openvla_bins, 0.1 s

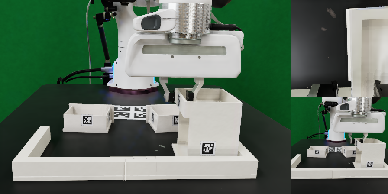R 63 -4 555, -2 97 25, 100 1 4, 26. Camera 242, 3 -97 -23

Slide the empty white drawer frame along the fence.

128 128 128 128 128 128 0
